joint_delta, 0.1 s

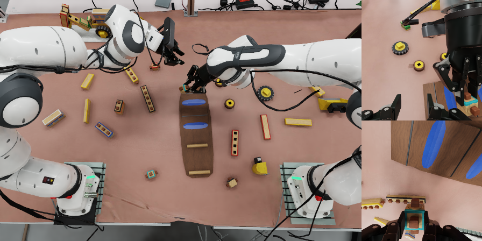R joints 24 23 25 -117 57 153 68, 406 23 161, -10 64 -76, -96 -27 -9, 31. L joints -11 21 -26 -112 -50 146 95, 517 48 227, -1 -67 -74, -100 1 0, 44. Camera -49 27 1057, 31 3 -95, 0 -100 -3

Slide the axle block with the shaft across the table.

R534471495457448516509469
